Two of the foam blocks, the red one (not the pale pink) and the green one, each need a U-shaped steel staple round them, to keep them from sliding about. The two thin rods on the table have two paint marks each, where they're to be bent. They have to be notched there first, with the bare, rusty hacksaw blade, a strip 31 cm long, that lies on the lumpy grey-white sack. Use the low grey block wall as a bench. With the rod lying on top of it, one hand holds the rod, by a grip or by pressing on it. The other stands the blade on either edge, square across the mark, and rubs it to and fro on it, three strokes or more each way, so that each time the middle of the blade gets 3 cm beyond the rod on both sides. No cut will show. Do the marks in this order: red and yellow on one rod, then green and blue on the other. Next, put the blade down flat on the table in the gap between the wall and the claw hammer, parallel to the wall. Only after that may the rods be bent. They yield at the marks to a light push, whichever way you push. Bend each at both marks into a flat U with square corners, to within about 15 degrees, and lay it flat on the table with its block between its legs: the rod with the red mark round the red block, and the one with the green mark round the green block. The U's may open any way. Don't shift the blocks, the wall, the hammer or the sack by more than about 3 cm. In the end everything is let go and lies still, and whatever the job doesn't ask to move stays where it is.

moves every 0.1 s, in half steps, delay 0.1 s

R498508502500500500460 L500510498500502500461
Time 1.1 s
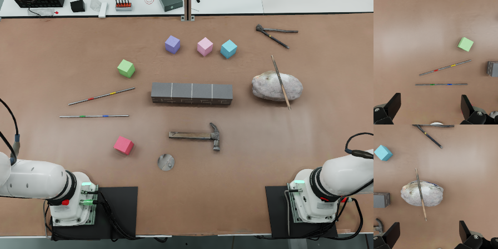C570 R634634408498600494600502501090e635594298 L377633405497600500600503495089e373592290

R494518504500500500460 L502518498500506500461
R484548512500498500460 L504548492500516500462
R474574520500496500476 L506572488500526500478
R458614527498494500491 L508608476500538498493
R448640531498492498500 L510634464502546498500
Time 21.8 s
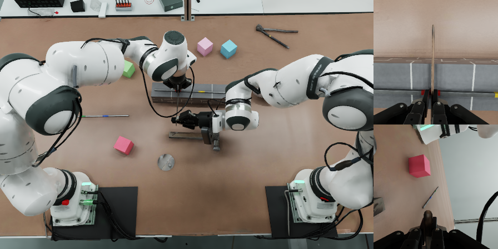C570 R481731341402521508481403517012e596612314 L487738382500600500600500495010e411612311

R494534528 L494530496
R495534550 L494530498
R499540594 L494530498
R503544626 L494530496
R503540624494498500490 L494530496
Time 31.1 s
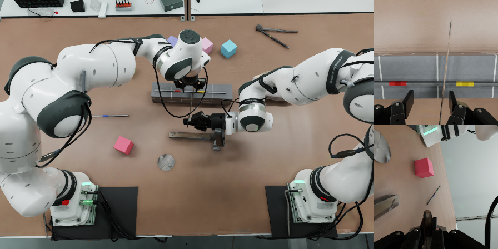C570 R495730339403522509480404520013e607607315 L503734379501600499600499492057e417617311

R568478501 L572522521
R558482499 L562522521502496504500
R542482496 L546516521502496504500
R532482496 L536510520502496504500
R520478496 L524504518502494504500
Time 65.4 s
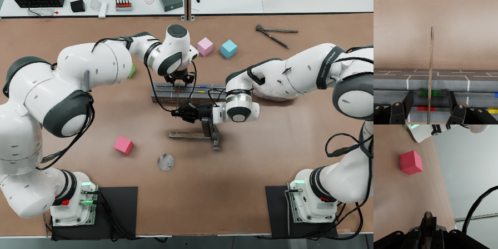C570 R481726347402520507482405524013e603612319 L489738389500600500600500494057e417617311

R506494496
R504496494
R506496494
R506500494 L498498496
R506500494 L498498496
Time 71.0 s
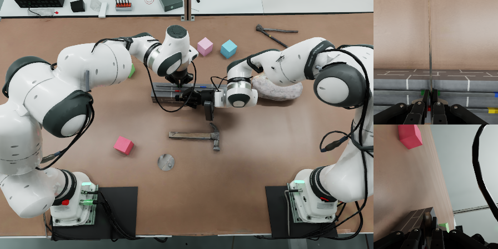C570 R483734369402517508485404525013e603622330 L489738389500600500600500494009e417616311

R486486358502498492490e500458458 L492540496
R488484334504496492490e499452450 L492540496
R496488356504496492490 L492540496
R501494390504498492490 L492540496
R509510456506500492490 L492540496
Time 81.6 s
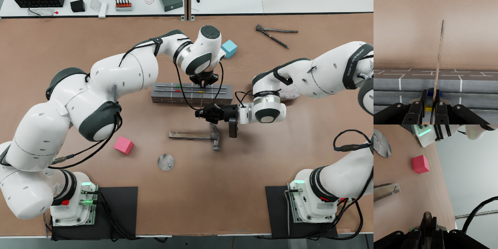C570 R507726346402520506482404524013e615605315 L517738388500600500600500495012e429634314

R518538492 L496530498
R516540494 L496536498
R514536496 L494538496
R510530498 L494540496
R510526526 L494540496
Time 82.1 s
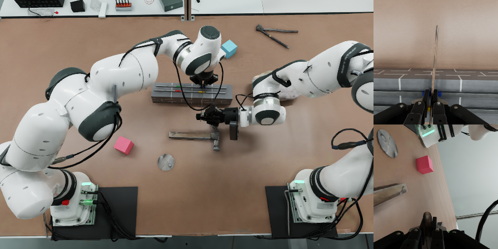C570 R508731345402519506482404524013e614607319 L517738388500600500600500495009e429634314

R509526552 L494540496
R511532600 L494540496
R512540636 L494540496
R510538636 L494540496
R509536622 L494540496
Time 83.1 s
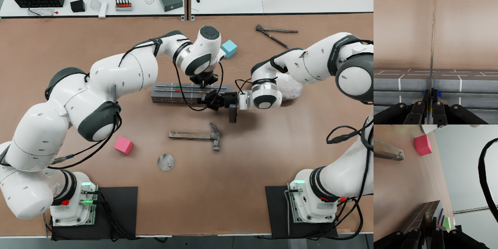C570 R509735365402517506485404522013e615615329 L517738388500600501600500495009e429633314

R502470328498502492490 L494540496
R508474348500502492490 L494540496
R515478378500502492490 L494540496
R521496446500504494490 L494540496
R524512500500506496490 L494540496
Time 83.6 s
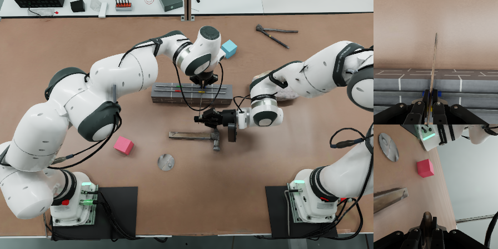C570 R506732341402518503483404523013e613609321 L517738388500600501600500495009e429633314

R525524566500508496490 L494540496
R525534610500508498490 L494540496
R522540644498506498490 L494540496
R518542660498506498490 L494540496
R510538636496504498490 L494540496
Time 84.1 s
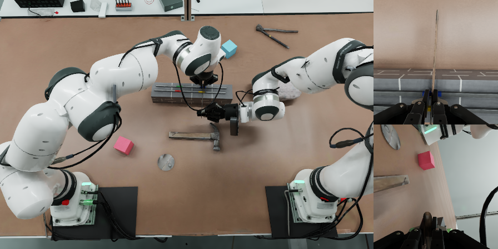C570 R510734353402519505483404522013e614611323 L517738388500600501600500495009e429633314

R507534606496504498490 L494540496
R500516542494502496490 L494540496
R498500490494502496490 L494540496
R497488428494502494490 L494540496
R495478384494502494490 L494540496
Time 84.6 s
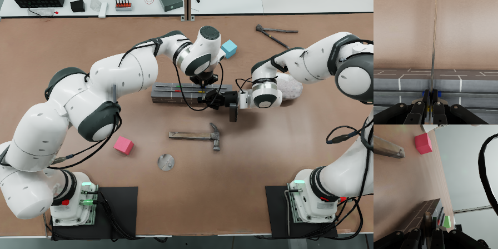C570 R510736368402517506484404521013e615616329 L517738388500600501600500495010e429633314

R498472348496502494490 L494540496
R502470326498502492490 L494540496
R510474348500502492490 L494540496
R515478378500502494490 L494540496
R521496446500504494490 L494540496
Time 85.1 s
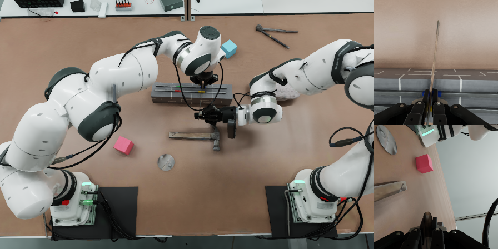C570 R506732345402518504484404523013e614610323 L517738388500600501600500495010e429633314

R524512502500506496490 L494540496
R525524566500508496490 L494540496
R525534612500508498490 L494540496
R522540644498506498490 L494540496
R518542660496504498490 L494540496
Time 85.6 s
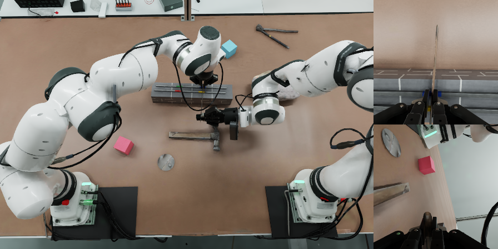C570 R509733348402519504482404522013e614609322 L517738388500600501600500495010e429633314

R510538636496504498490 L494540496
R507534606496504498490 L494540496
R501528562496504496490 L494540496
R502522528494502496490 L494540496
R502520510494502494490 L494540496
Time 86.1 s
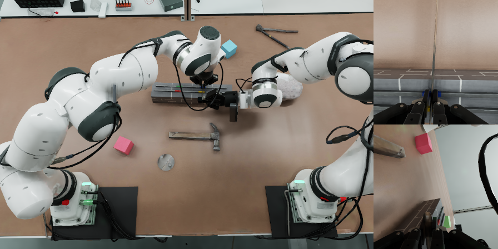C570 R510736369402517506484403521013e615616330 L517738388500600501600500495010e429633314

R506520502494502494490 L494540496
R506520502494502494490 L494540496
R506520502494502494490 L494540496
R506520502494502494490 L494540496
R506520502494502494490 L494540496
R504508484494502494490 L494540496
R502496464494502494490 L494540496
R501486420494502494490 L494540496
R497476376494502494490 L494540496
R498472340496502494490 L494540496
R502470320498500492490 L494540496
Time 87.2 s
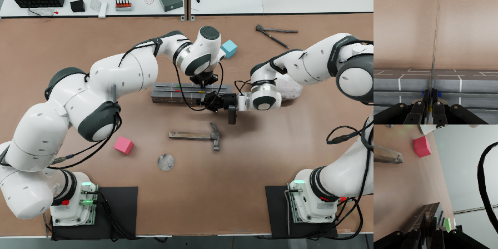C570 R508735362402517506485404523013e615615328 L517738388500600501600500495010e429633314

R510474344500500492490 L494540496
R515478374500502494490 L494540496
R521494442500504494490 L494540496
R522510494500506496490 L494540496
R523524560500506498490 L494540496
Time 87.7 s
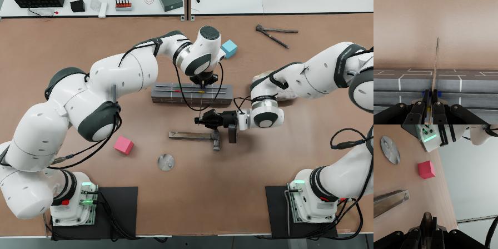C570 R506732340402519503482404523013e613608320 L517738388500600501600500495010e429633314

R525534606500506498490 L494540496
R526540644500506498490 L494540496
R520540662498506500490 L494540496
R512538636496506500490 L494540496
R507534608496504498490 L494540496
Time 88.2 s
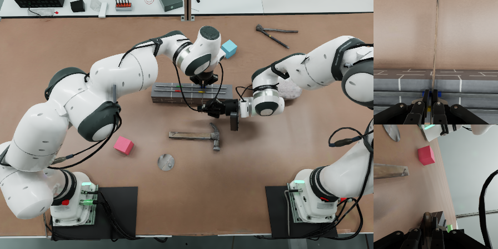C570 R510735359402519505482404522013e615612325 L517738388501600501600500495010e429633314

R501516544 L494540496
R500500492496502496490 L494540496
R499488430494502496490 L494540496
R495478384496502496490 L494540496
R496472344496502496490 L494540496
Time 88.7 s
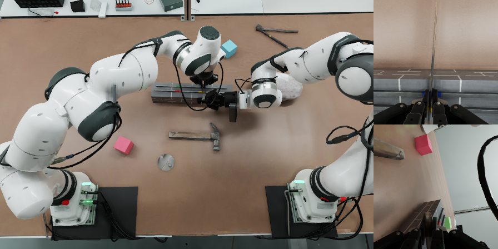C570 R509735366402518506484404522013e615615329 L517738388501600501600500495010e429633314

R500470320498502494490 L494540496
R508458342500500494490 L494540496
R516448372500502494490 L494540496
R521444424 L494532496498500502540
R522440464502504496490 L494524496498500502540
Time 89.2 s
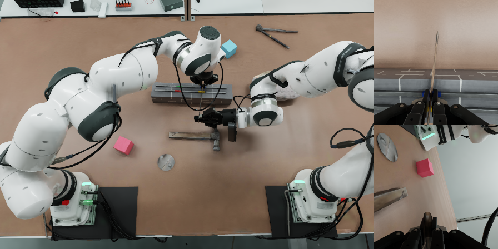C570 R506731341402519503483405524013e614608320 L517738388501600501600500495010e429633314

R520450492502506498490 L494500496498500502540
R516462502502506498490 L494476496498500502540
R514474500502506498490 L494446496498512502531
R514484496502506498490 L496418498498524502519
R512488494502506498490 L496408498498560500507
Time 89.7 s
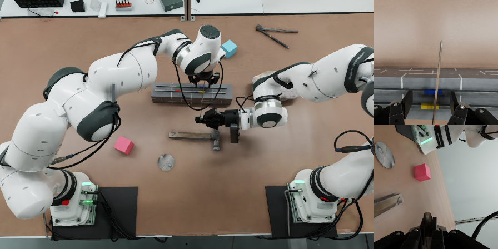C570 R507725339402519503482404524013e615603312 L516735388500600501600500493063e429632314

R512488496502506498490 L500408498498592500500
R510486496 L494424500496612500500
R506486496 L490438502496618500500
R504488496 L480452504496620500460
R500494498 L470460504494620498460
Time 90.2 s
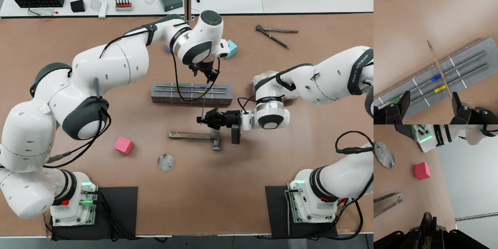C570 R509724339402520506482405524013e615602310 L515720388499600502579502439066e424625313

L458470500494618500460
R496504500 L446476495494614500475
R496506502 L446484493496602500490
R498506502 L450488493496590498500
R498506502 L464492494498566498500
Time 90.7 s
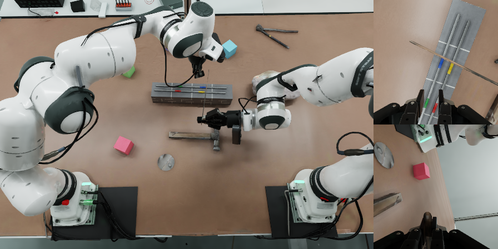C570 R509723338402520506482404523013e615600308 L507714390499600501521501402025e417620314

R498506502 L476496494498546496500
R498506502 L490498494500528496500
R498506502 L498500496500518496500
R498506502 L502500498500512496500
R498506502 L504498500498508496500
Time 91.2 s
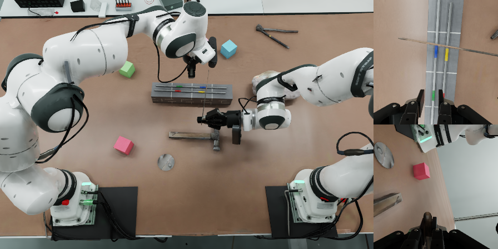C570 R509723338402520506482404523013e615600308 L502714389498600501498501400025e413616314

R498504504 L504498502498508496500
R496502504 L504498502498506496500
R496500506 L504498502498504496500
R496498506
R498498506
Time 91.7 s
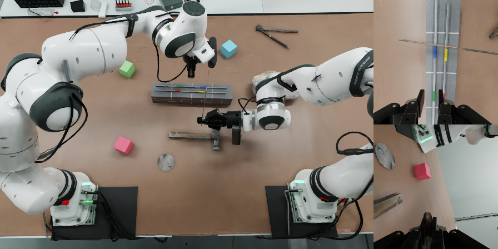C570 R509724338402520506482405524013e615601309 L502714389499600500496500400025e413616314

hold
L504502498
L502500498
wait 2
R506500496500494496490
R514502496502488490490
R532502494506470480490
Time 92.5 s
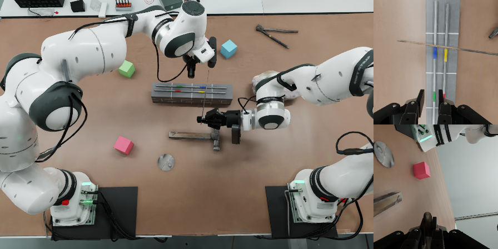C570 R509724339402521506481405523013e615601309 L502714389500600500495500400025e412616314

R550498497510456470490
R570492503514440460490
R584486507521432452490
R590484511527428446490
R588486511533426444490
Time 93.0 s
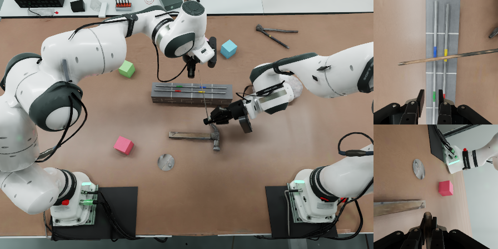C570 R518727337413541474456410506013e618599306 L502714389500600500495500400025e412616314

R582490509537426444490
R578494509539426446490
R570500513539424446490
R564502515541424448490
R556500519543424453490
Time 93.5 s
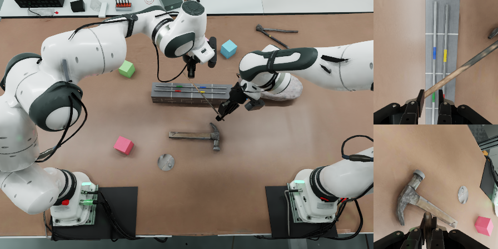C570 R533727341453576454437435457013e619596300 L503714389500600500495500400025e412616314

R552500521545424457490
R550500525548424461490
R548500529550422463490
R542500534556422469490
R536498540562420475490
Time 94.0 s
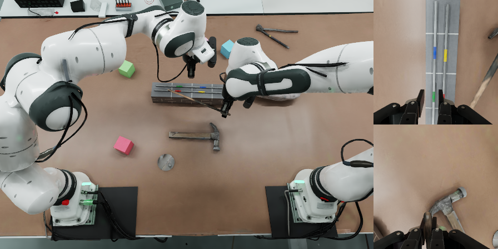C570 R540729346496596471458472414013e616596298 L503714389500600500495500400025e412616314

R529500542552434481490 L502508500
R532502536542450485490 L502514500
R534522530526470490490 L502536500
R534542528516484492490 L502560500
R532574520508494494490 L504588500
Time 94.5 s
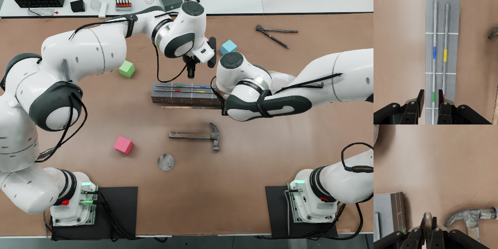C570 R540730353510600500491500400013e614596297 L502715389500600499495499400025e413616315

R528604514504498494490 L506608500
R522620508 L508610502
R518624502e449544563 L508606504
R514604498e451538545 L506584504
R514578500 L506564506
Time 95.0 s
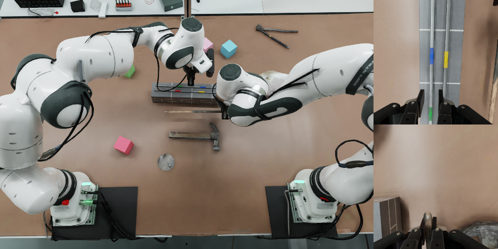C570 R542748356510599501492502400013e610601305 L503732388501600498495498400025e415621318

R510546502502498494490 L504540506
R510522506 L504526506506502502500
R510506510e488502492 L502514506506502504500
R512500510e490498488 L502510506506502504500
R510500506 L502510506506502504500
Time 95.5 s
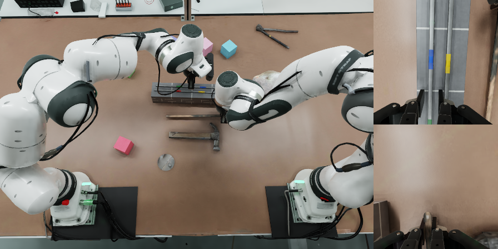C570 R543756355511599501492502400013e604605309 L503738388502600497496497400025e416623319

R508498500 L500510506506502504500
R510498498 L500510506506502504500
R510498500 L500510506506502504500
R510498498 L500510506506502504500
R508498496 L502508506
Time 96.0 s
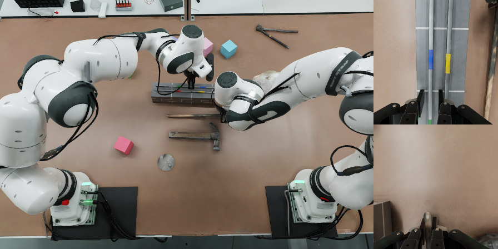C570 R543757356512599503493503400013e603605308 L503738388501600498494498400025e417624319

R506498494 L502506504
R506498494 L502502504
R506498494
R504498496
R504496498
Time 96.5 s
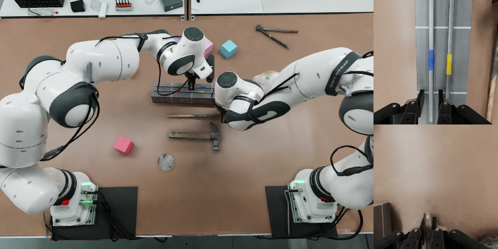C570 R544757356513599502493503400013e603605308 L503739388500600500494500400025e417624319

R504496498
R502496500
R502496500
R502496500
hold
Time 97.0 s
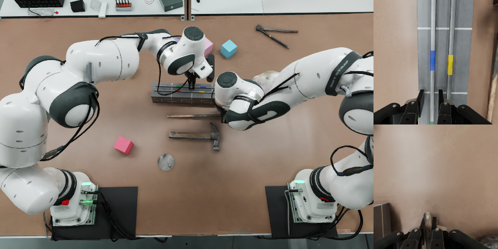C570 R544757356513599502493503400013e603605308 L503739389500600500495500400025e417624319

hold
hold
hold
hold
hold
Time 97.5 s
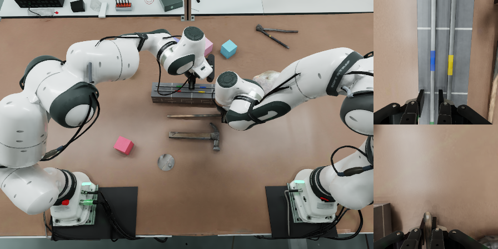C570 R544756356513599502493503400013e603605308 L503739389500600500495500400025e417624319

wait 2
R500500500500500502514 L498504498500500500489
R500500500500500502514 L498510498500500500489
R500500500502500502514 L498512498500500500490
L498512498
Re486500486 L498512498
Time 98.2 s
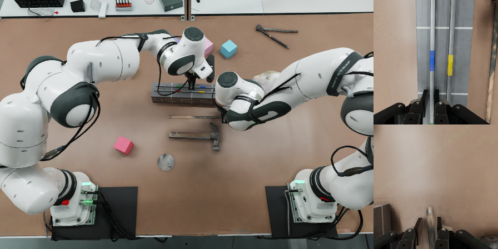C570 R544756355513599502493503400027e603605307 L503740389500600500495500400014e417625319

Re484500484 L500512498
R496502500 L498516498
R494502498 L498518498
R496502498 L498518498500500500487
L498518498500500500487
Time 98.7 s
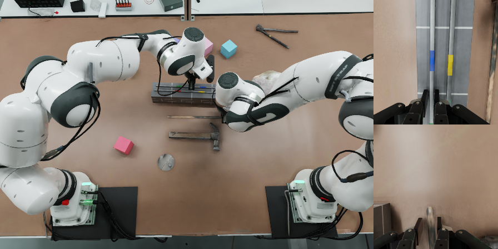C570 R544756355512599503493504400027e602604306 L503740389500600500495500400013e417625319

L498518498500500500487
L498518498500500500494
L498518498500500500494
L498518498500500500494
L500518496
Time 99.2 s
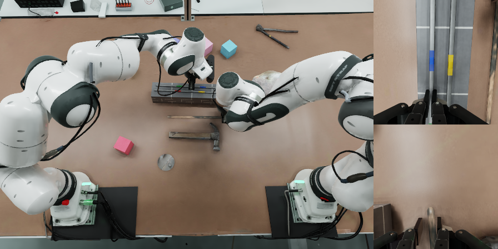C570 R544756356512599503493504400027e602604305 L503740389499600500495500400007e417625319

L500518498
L498518498
L498518498
R500494500 L498518498
R500486500 L498518498
R500466500e506486474 L498512498
R500446500e514478464 L498504496
R502420500 L498488496
R504402496 L498472496
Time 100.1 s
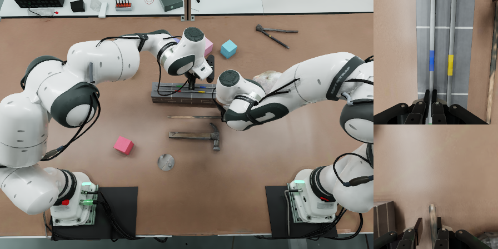C570 R543753356511599503493504400027e603603303 L503740389499600500495500400007e417625319

R502384500506478512500 L496444496498494496494
R498372506512456528500 L494416496496490492494
R492360514517440542500 L482384494490478480494
R492356522523434548500 L470362486484468470494
R502390518520452534500 L468388482486474474494
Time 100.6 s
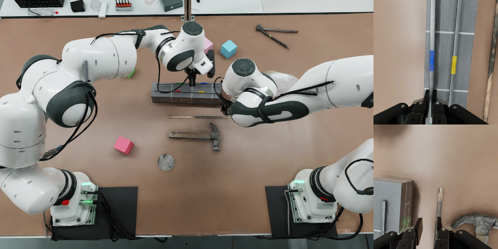C570 R538732358493599508514509401027e614595292 L504732391504600500501500400007e415622318

R488394532516452526474 L448390473484470474494
R463394546512446522474 L442392465482466470494
R431392569510442516476 L438398461482464466494
R413394585506442510492 L428402467486466468494
R403408589502446506500 L432420467490474474494
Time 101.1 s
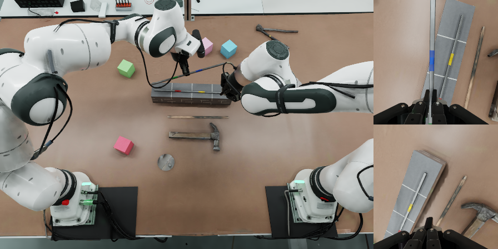C570 R534711365471595512544524414000e624591284 L497714391521598493521488403007e403611314

R397424591500446504500 L442438467492482478494
R415454587498458500500 L462456470496490482494
R435476585498470498500 L476470472498494486494
R461494572496484496500 L488478476500498488494
R481502560496492496500 L494480480500500490494
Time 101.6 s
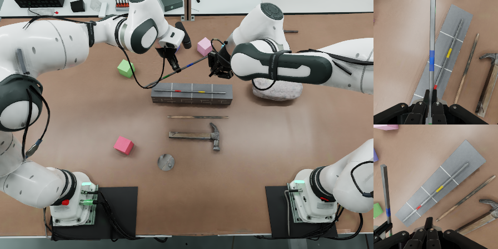C570 R521696378465593505566528430000e619593290 L488707389529595492531483406007e396603308

R493504544496496498500 L496480482500500490494
R500502534 L496478484500500490494
R500502524 L496478486500500490494
R498502518 L494478486500500490494
R496502514 L492480486500502492494
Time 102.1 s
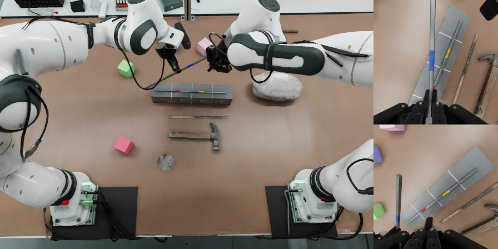C570 R521696383465593504567528432000e616595294 L489706389531595492531482407007e395602307

R496502514 L492486488
R496502514 L496492492
R494504512
R494506508 L504502500
R496504502 L504504504
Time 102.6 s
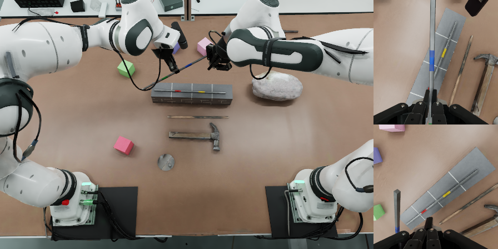C570 R521696385465594502567527431000e615595295 L487704386533594492530481406007e393600305

L504504506
R502498496 L504504506
R504496496 L504504506
R504496496 L504504506
R504496498 L504504506
R504496498 L504504506
R504496498 L506502504
R504496498 L506502504
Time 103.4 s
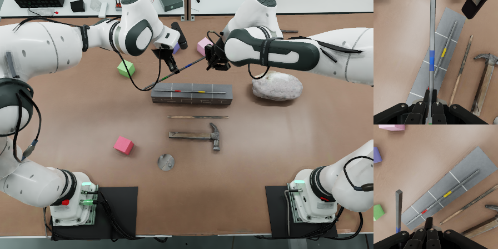C570 R520697385466594502568526431000e614596296 L487704386533594492530481406007e393600305

R504496496 L506500504
R504498496 L504498504
R504498496
R504502496
R504502496
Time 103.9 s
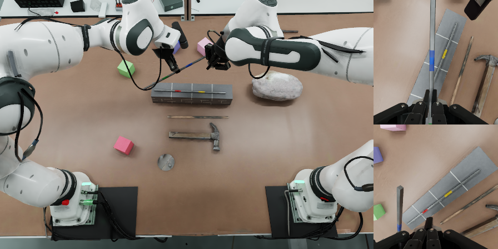C570 R520696385465594502568527431000e615596296 L488704387534594492530481406007e393601305

R504504496
R504504496
R504502498
hold
hold
hold
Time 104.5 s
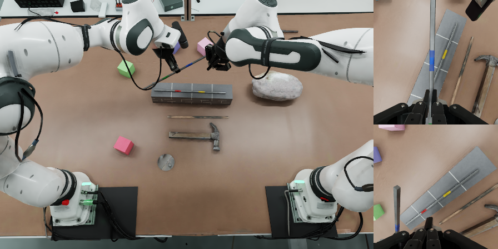C570 R520697385465594502568526431000e615596296 L488704387534594492530481406007e393601306

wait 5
R502502502 L500500500502504500494
R504500504 L500500500504510500494
R508500506 L498500500510526498494
R512498510498500500500 L498500500516540496494
R512498514496500500500 L498500500522560496494
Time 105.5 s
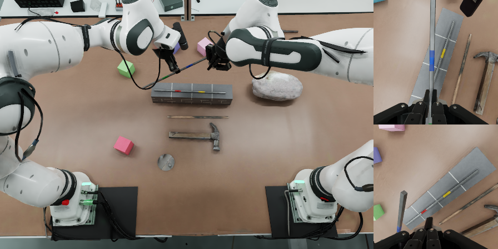C570 R521697385466594502568526431000e615596296 L488704387534594491522483404007e393601306

R510498516 L498500500528574494494
R492502520494498500500 L498500502534590492494
R476504528492496500500 L494502502540604492493
R456508537494496502500 L496504496540606492493
R439516545494498502500 L498506492538604494493
